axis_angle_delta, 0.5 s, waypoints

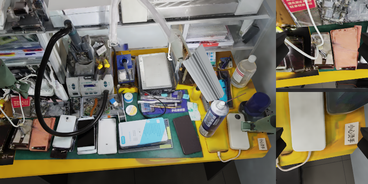R 405 -449 104, 27 2 -96, -1 -100 -2, 75. L 415 453 177, 2 0 -100, 4 -100 0, 75. Camera 12 -50 941, 52 6 -85, 11 -99 0

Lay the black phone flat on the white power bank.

right position: -6.2 13.2 -6.4; rotation: 0.16 0.39 0.91 15.3
left position: 0.0 0.1 0.0
